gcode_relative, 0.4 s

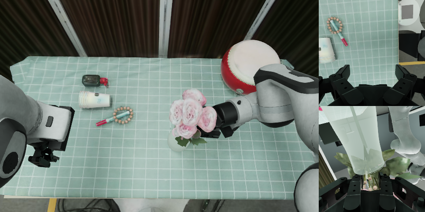R 419 -101 231, -39 91 11, -87 -41 27, 24. L 327 248 295, -3 -1 -100, -100 1 3, 85. Camera 227 -22 896, 35 2 -94, 8 -100 1

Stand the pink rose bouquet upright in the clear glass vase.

T1 G91 G1 X1.5 Y-1.0 Z5.9 A0.0 B0.0 C-0.2 S0.3
